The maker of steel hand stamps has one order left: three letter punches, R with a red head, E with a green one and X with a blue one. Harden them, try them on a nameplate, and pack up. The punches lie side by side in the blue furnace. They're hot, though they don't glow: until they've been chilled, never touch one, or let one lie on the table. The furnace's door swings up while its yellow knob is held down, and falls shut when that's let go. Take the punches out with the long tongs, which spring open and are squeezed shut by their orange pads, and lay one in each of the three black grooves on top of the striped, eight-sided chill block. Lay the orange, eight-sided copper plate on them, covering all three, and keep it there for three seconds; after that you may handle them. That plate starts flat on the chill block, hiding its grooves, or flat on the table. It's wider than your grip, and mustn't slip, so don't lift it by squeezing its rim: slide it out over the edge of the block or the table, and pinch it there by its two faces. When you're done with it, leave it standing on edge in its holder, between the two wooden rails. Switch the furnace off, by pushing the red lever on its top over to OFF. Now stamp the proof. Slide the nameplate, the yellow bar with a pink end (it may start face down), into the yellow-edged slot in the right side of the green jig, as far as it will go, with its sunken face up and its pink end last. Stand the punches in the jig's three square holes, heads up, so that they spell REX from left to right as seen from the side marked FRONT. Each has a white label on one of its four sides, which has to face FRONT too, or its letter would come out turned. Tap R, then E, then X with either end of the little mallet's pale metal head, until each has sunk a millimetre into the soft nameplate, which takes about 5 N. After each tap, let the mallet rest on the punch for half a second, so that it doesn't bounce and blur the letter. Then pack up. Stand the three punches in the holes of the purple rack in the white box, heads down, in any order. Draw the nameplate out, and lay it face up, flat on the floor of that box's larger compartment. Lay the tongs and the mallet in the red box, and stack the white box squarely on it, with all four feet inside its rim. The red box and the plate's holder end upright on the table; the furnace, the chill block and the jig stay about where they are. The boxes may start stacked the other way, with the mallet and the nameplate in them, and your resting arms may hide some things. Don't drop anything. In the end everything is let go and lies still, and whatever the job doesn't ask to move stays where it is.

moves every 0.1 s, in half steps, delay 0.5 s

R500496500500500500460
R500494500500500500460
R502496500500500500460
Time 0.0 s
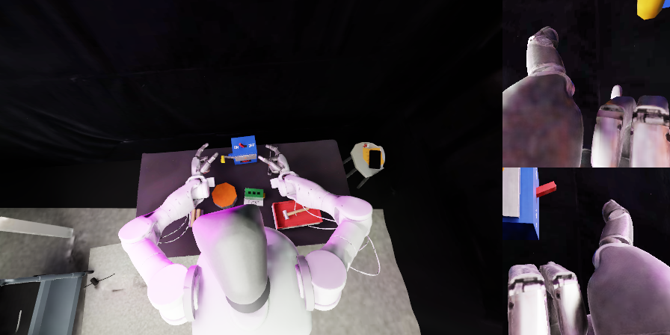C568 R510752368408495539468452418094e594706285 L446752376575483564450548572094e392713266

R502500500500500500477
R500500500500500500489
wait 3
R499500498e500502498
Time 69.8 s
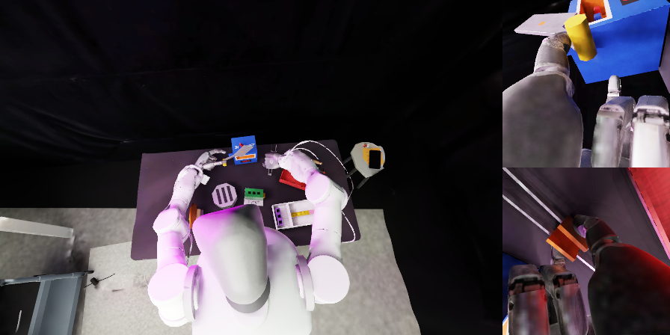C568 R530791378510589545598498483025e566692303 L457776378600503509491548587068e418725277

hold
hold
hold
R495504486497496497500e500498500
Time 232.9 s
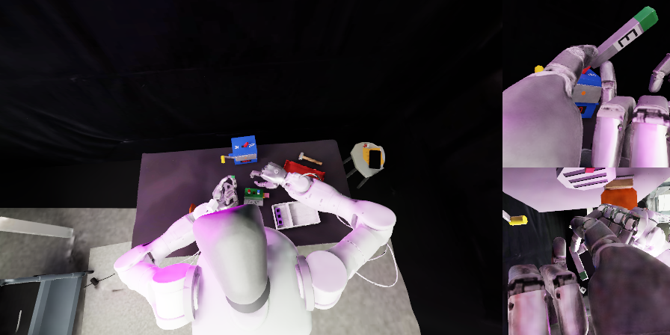C568 R502751335433574506551551431019e605698277 L473744336510447584595531509010e387726241

R487472495466522531500e490538481
R497490497487508511500e496516493
hold
hold
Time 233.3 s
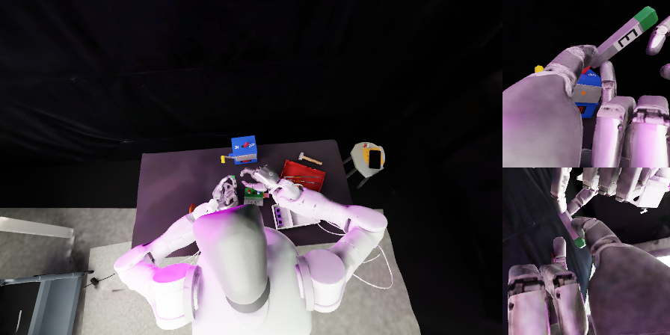C568 R487737330412546507516544412019e602707275 L473744336510447584595531509010e387726241

hold
hold
R493502503500496498512
R489502504503494497512
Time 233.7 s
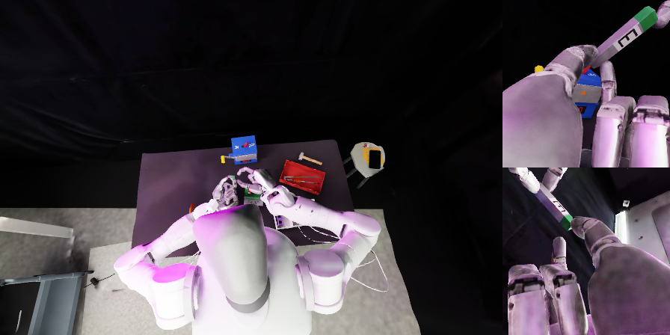C568 R483731329405531511497527404019e600715272 L473744336510447584595531509010e387726241

R487500503505494497506
R489502502503494497500
R491502502503494497500
R491500502503496497500
R492500500
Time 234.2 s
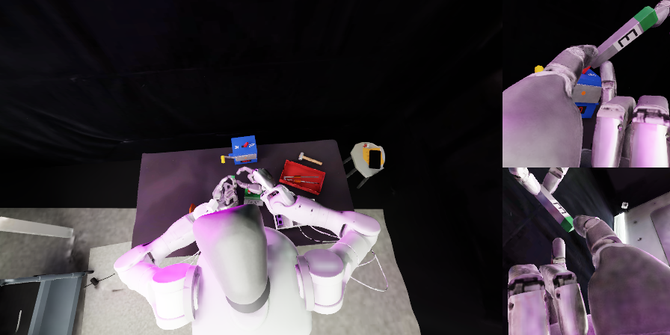C568 R482732329406531510499528404027e600715272 L473744336510447584595531509010e387726241

R494502501
R494502501
R494502501
R494502501
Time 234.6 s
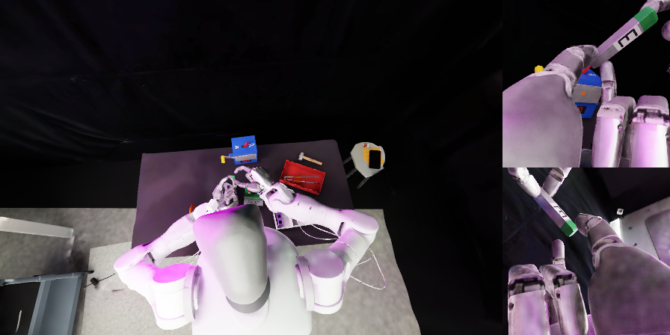C568 R481732330406534507504530405030e598715274 L473744336510447584595531509010e387726241

R493502503
R493502503
R494502501
R494502501
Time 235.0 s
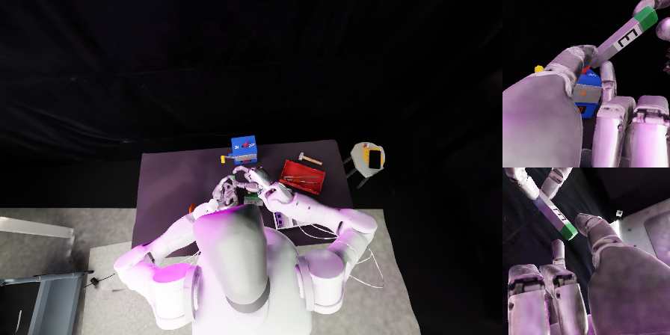C568 R479733330406534506505530405030e597715275 L473744336510447584595531509010e387726241

R494500501
R493500503
R496500501
R498500500500500500469
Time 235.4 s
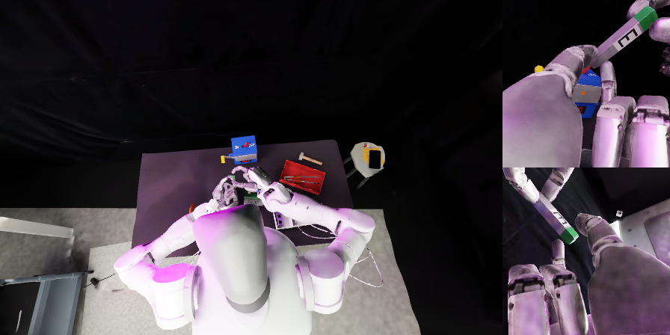C568 R478733330406534506505530405030e596716275 L473744336510447584595531509009e387726241

R500500500500500500469
R500500500500500500493
R500500500500500500493
R500500500500500500493
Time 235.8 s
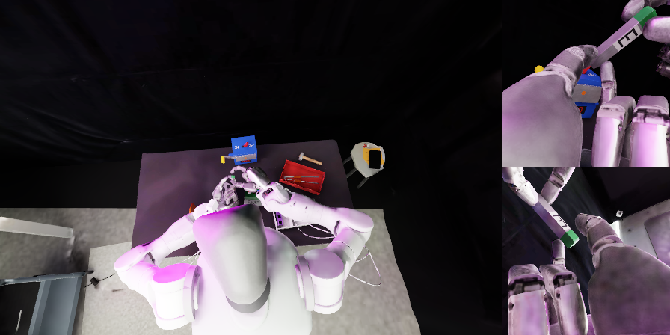C568 R477734330406534506505530405030e595717276 L473744336510447584595531509009e387726241

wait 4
L500500500500500500521
L500500500500500500521
L500500500500500500514
hold
hold
hold
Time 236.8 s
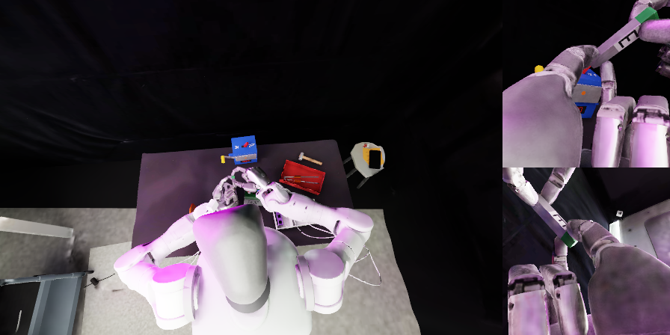C568 R477734330406534506504530405010e595717276 L473744336510447584595531509010e387726241

hold
hold
hold
hold
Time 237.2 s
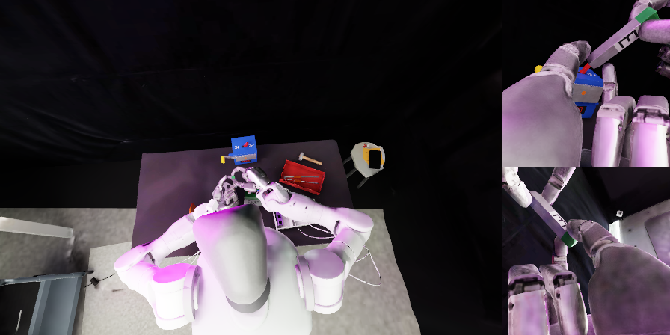C568 R477734330406534506504530405010e595717276 L473744336510447584595531509024e387726240

hold
L497512485e498502489
L492530457e495504468
L491532451e495504462
L496518474e498502481
L499504496
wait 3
R495464530
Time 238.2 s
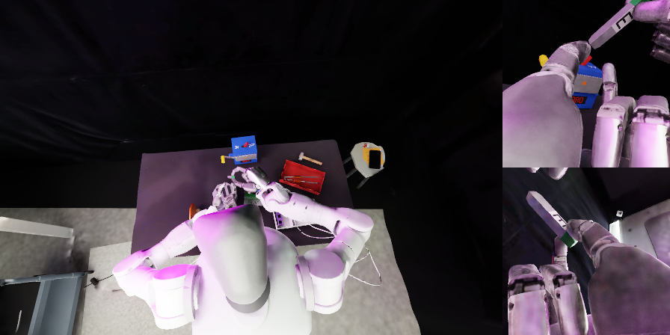C568 R477734330406534506504530405010e595717276 L472748329510447584595531509024e387727236

R490430559
R492450541
R498486510
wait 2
R500504500e501496502
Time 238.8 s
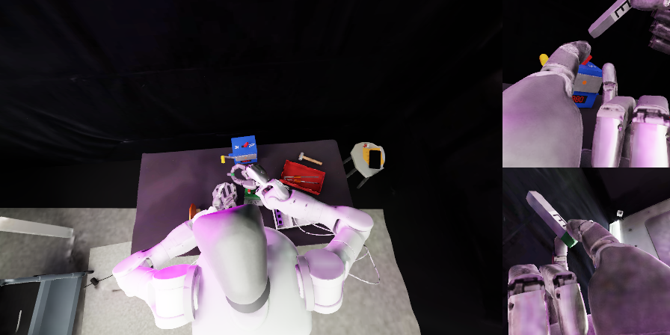C568 R476729334406534506505530405010e594716277 L472749329510447584595531509024e387727235

R502510499495502495493e504482509
R508516500490504489493e511464515
R518524500487508485493e516448518
R532536503484512480493e519436517
R549542510481518477493e522430513
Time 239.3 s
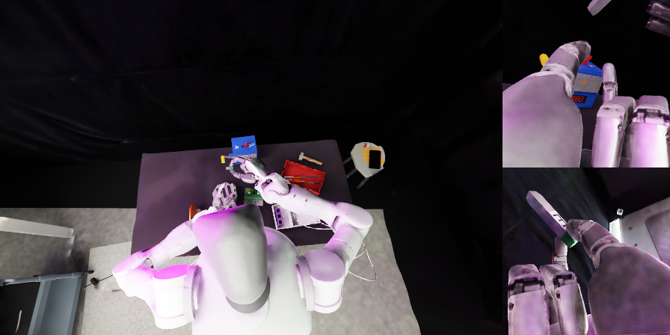C568 R475725337406534506505530405010e593713280 L472749329510447584595531509024e387727235

R567546514481522477493e523428507
R578546517481526477493e523430499
R583540515480528479493e522438495
R579532513483526484493e518448492
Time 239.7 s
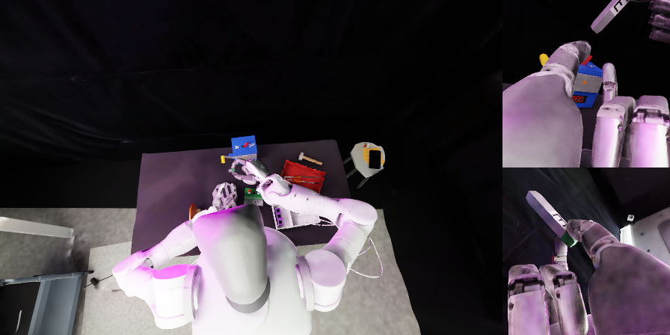C568 R478730337410543507503521402010e596705283 L472749329510447584595531509024e387727235

R565524511489522487493e514460491
R539512507494514492493e508478494
R516504502e505492497
R504500501
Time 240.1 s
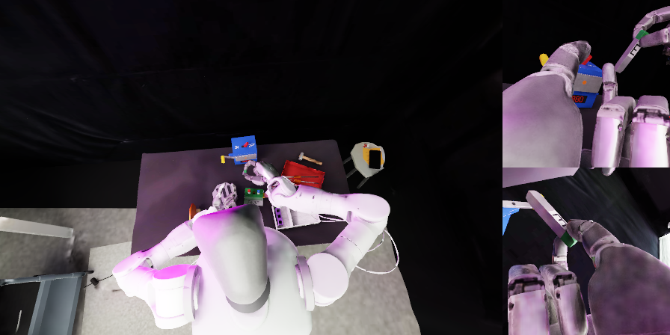C568 R492739339421559513489507401010e600691284 L472749329510447584595531509024e387727235

hold
hold
hold
R490542471494494499493e494510507
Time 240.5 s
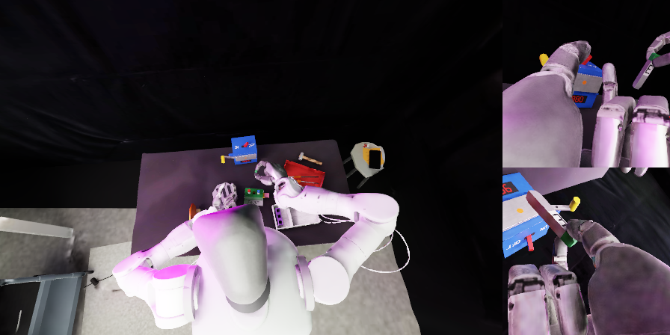C568 R502743340428567518476501403010e603684283 L472749329510447584595531509025e387727235

R478618412483482494493e479528518
R478630394479480493493e477534519
R489564442490490498493e487518509
R496512489
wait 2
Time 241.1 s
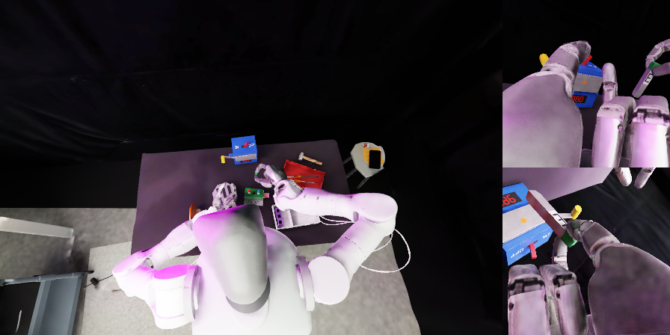C568 R501751335428568513479497402010e602685283 L472749329510447584595531509025e387727235

hold
R500502500
R502504499
R502506499500498500493
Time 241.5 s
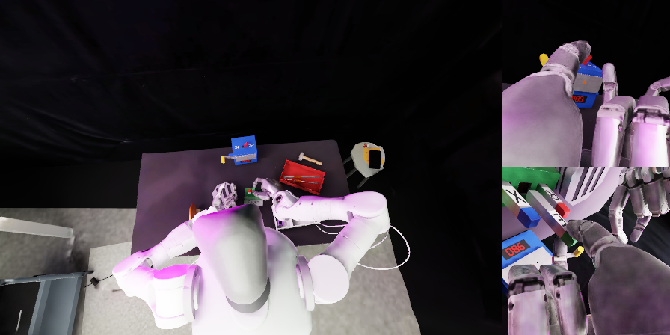C568 R500763325429570504486491401010e599689286 L472749329510447584595531509025e387727235

R502506499500496500493
R502508499
R502508500
R500506500
R500506500
R500508500
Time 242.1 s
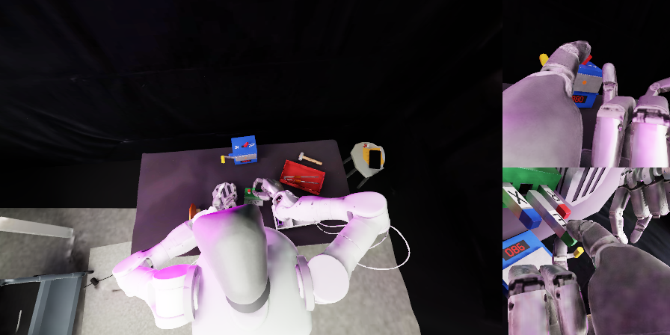C568 R500763325429570504487492401010e599689285 L472749329510447584595531509025e387727235

R500506498
R500506498
R500508500
R500508500
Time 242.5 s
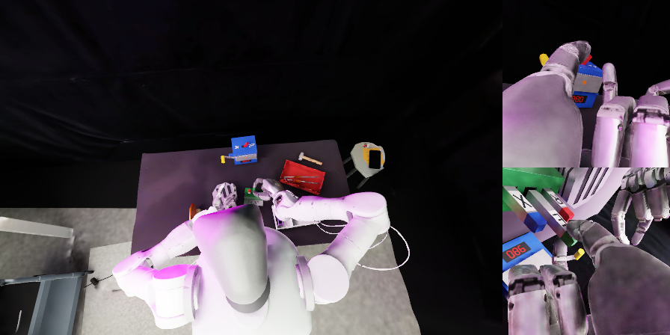C568 R500764325429570503488491401010e599690285 L472749329510447584595531509025e387727235

R500508500
R500508500
R500504498e503512495
R500504498e504512493
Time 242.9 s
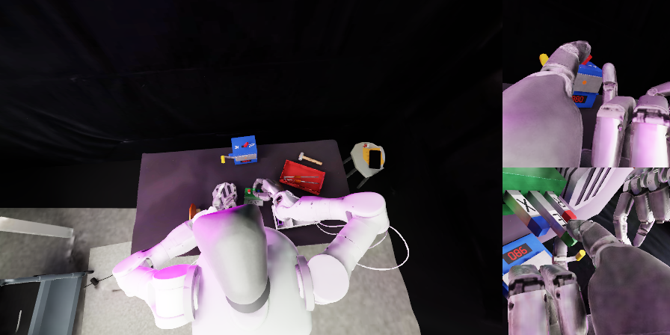C568 R500766325429570503487491401010e599690286 L472749329510447584595531509025e387727235

R500508498
R500510498
R500508500
R500508500
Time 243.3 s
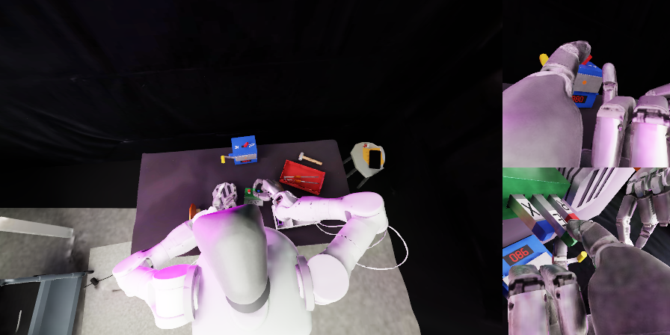C568 R500767325429570503488492401010e599691286 L472749329510447584595531509025e387727235

R500506498
R500506498
R500508500
R500508500
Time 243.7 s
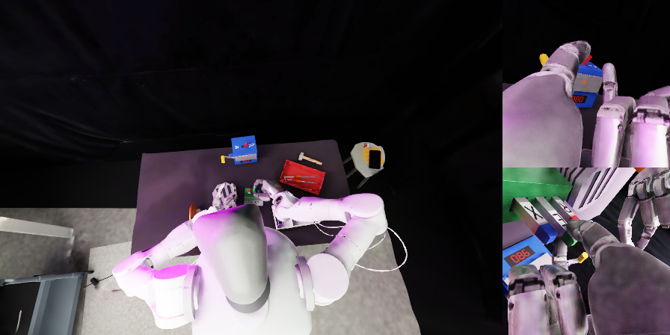C568 R500768325429570503487492401010e599693285 L472749329510447584595531509025e387727235

R500508498
R500508498
R500504500e504512493
R500502500500500500514e504510493
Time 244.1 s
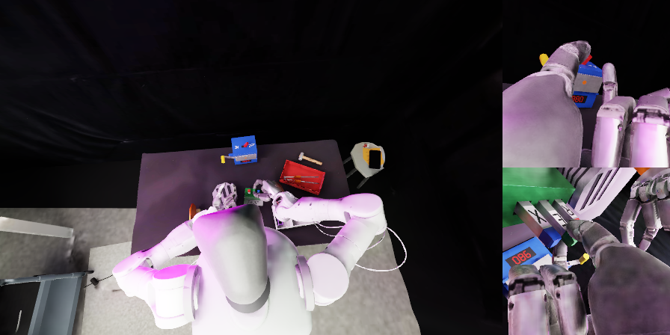C568 R500769325429570503487491401010e598693285 L472749329510447584595531509025e387727235

R500502498500500500514
R500502498500500500510
hold
hold
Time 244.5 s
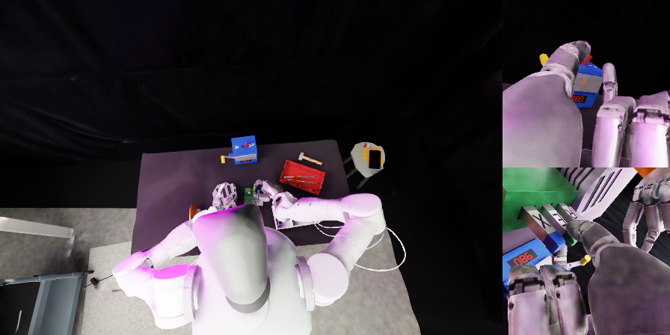C568 R500771325429570503488492401010e598694285 L472749329510447584595531509025e387727235

hold
hold
hold
hold
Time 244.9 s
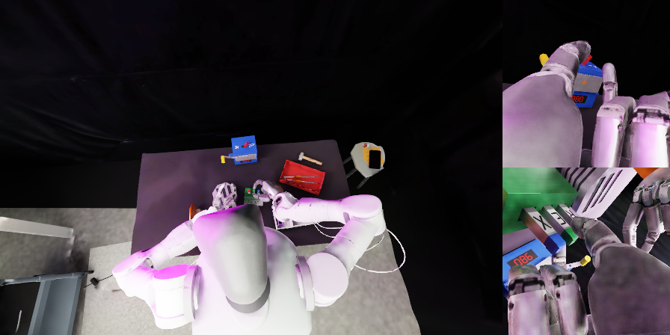C568 R500771325429570503488492401019e599695284 L472749329510447584595531509025e387727235

hold
hold
R508466500
R518434500
R514436503500502500508
R506450501500502500508
R502474500
R502492500
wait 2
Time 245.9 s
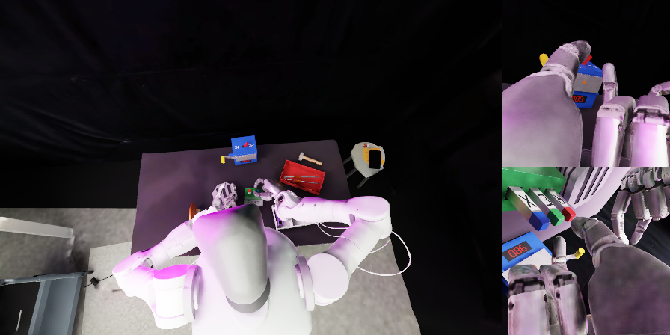C568 R502763325428570503488491401021e602691282 L472749329510447584595531509025e387727235

hold
R499500506502498499500e498502501
R494498523507496496500e495506505
R491492545514492493500e489512510
